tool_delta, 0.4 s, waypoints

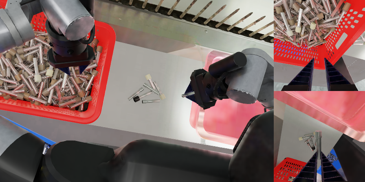R 339 753 108, -3 100 -1, 28 0 -96, 12. L -42 728 165, 4 98 -21, 98 0 18, 30. Camera 966, 20 97 15, 98 -21 0

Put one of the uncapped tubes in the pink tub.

R603549479500502486488 L500500500500500500501
